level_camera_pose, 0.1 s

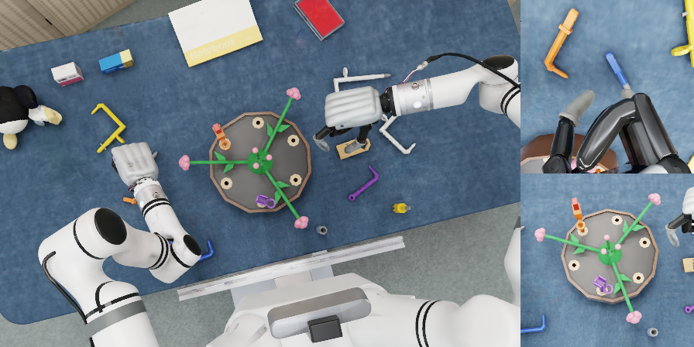R 165 805 135, -10 60 -79, -100 -5 9, 33, tips -22 99 118, -38 128 139, -30 83 79, -44 83 63, -60 81 54. L -285 936 107, 8 100 5, -40 -2 92, 33, tips 18 96 123, 42 125 141, 32 81 77, 43 81 61, 56 86 48. Camera 1008, 0 99 10, 100 0 0
R541701284490560421400495509033t500500500i500500500m500500500r500500500l500500500 L429734277508600505460498592033t500500500i500500500m500500500r500500500l500500500

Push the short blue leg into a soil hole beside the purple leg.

R541701284490560421400495509039t500501499 L426737276504600503457499590040t500500499
